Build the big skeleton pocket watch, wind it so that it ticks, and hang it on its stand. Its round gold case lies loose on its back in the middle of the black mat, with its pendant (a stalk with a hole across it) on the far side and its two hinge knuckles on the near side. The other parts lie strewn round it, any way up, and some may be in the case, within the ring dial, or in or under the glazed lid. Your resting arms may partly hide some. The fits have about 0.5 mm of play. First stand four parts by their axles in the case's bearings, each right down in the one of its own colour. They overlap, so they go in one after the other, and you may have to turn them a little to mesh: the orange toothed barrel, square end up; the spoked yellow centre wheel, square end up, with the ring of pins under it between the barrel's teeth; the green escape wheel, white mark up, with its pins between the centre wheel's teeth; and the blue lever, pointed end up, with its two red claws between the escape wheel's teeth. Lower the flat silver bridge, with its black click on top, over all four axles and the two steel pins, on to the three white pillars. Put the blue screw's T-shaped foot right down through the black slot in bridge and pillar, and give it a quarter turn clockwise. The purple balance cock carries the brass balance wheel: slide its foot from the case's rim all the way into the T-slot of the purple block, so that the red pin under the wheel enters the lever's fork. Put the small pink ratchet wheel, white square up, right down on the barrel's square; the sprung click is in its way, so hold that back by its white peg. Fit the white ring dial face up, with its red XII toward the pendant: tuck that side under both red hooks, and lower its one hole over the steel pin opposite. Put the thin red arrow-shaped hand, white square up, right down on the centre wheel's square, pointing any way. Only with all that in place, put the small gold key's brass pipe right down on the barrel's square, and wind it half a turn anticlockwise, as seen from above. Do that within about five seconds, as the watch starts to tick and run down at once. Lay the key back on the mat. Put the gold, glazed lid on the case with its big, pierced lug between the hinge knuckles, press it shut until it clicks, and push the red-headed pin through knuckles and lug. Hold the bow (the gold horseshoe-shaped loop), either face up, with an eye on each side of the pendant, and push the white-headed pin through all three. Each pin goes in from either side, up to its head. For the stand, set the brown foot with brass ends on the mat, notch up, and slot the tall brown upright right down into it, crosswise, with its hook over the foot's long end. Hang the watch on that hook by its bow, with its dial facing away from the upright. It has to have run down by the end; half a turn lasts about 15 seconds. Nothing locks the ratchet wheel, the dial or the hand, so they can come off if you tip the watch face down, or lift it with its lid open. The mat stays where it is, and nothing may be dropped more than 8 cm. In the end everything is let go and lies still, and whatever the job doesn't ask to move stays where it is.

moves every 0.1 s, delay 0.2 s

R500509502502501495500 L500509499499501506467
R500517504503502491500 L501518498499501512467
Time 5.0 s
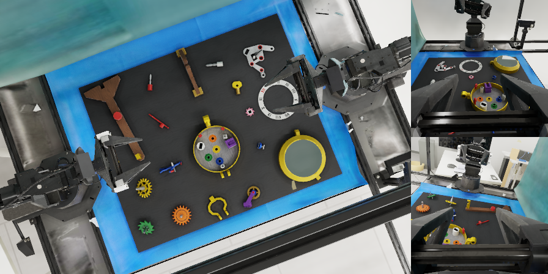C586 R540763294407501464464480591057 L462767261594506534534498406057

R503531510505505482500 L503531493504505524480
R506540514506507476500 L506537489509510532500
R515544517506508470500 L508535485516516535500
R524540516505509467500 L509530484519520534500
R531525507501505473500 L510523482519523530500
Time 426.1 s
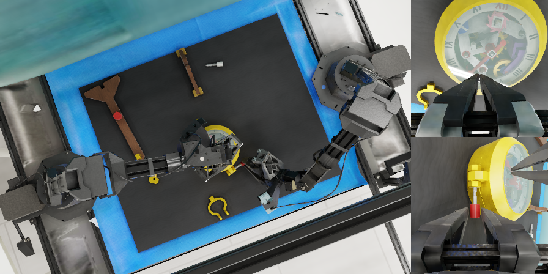C586 R529828255423560523461427556013 L510820257503600500569498572000

L495513503501502503500
L495513503501502502500
L495513503501502503500
L495513503501502503500
L495513503501502503500
L495513503501502503500
L495513503501502503500
L495513503501502502500
L495513503501502503500
L495512503501502503500
L495513503501502503500
L495513503501502503500
L495513503501502503500
R499500499 L495513503501502503500
R498499498 L495513503501502503500
R498500499 L495513503501502503500
R500501501 L495513503501502503500
L495513503501502503500
L495513503501502503500
L495513503501502503500
L495513503501502503500
L495513503501502503500
L495513503501502503500
L495513503501502503500
L495513503501502503500
L495513503501502503500
L495513503501502503500
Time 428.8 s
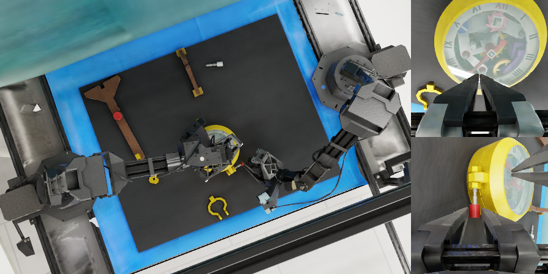C586 R528828255423560523460428556013 L510820257503600500569498572000

L495513503501502503500
L495513503501502503500
L495513503501502503500
R497499497 L495513503501502503500
R494498493499502500490 L495513503501502503500
R492498492 L495513503501502503500
R491498492499503500490 L495513503501502503500
R491498492 L495513503501502503500
R490498492499502500490 L495512503501502502500
R489498491499502500490 L495513503501502503500
R489498490 L495513503501502503500
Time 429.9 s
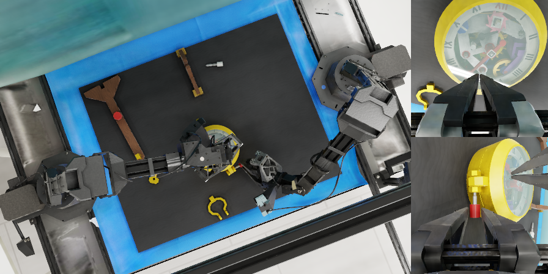C586 R527828254424560527463428558013 L510820257503600500569498572000

R488498491499502500490 L495513502500502503500
R488497489 L495513502500502503500
R487497489498501501490 L495513503501502502500
R488497489498501501490 L495513503501502503500
R488497489498501501490 L495513503501502503500
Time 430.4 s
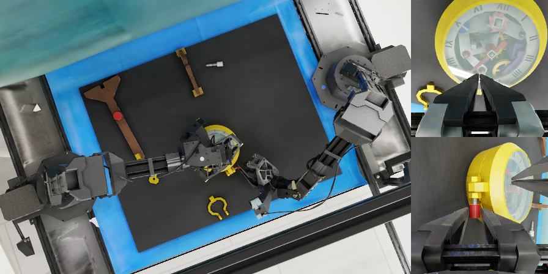C586 R525828252426560530465427559013 L510820257503600500569498572000

R488497490498502500490 L495513503501502503500
R488496490498502500490 L495513503501502503500
R488497490498502500490 L495513503501502503500
R491498494 L495513503501502503500
R494500497499499500490 L495513503501502503500
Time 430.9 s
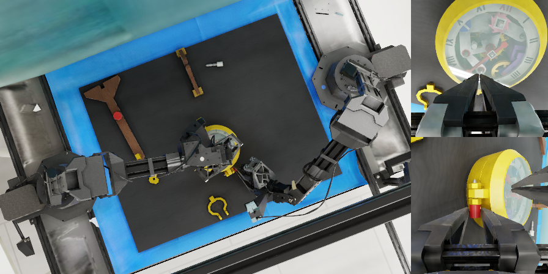C586 R523828250427560534468427560013 L510820257503600500569498572000

R494500497 L495513503500502503500
R494500497 L495513503500502503500
R494499497 L495512503501502502500
R494500497 L495512504501502503500
R494500497 L495513503501502503500
R493499497 L495513503501502503500
R494499497 L495513503500502503500
R494499497 L495513503501502503500
R494500497 L495512503501502502500
R494500497 L495512503501502502500
R494499497 L495513503501502503500
R494499497 L495512503501502503500
R494500497 L494513503501502503500
R494499497 L495513503501502503500
R494500496 L495513503501502503500
R494500496 L495513503501502503500
R494500496 L494513503501502503500
R494500496 L495513503501502503500
R494500496 L494513503501502503500
R494500496 L495513503501502503500
R494500496 L494513503501502503500
R494500496 L495513503500502503500
R494500496 L494513503501502503500
R494500496 L495513503501502503500
R494500496 L495513503500502503500
R494500496 L495513503501502503500
R494499496 L495513503501502503500
R494500496 L495512503
R495501497 L495512503500502503500
R496502499 L494513503501502503500
R495501497 L495512503501502502500
R494500495498499500490 L494513503501502503500
R493499496 L495513503501502503500
R494500496 L495512503500502503500
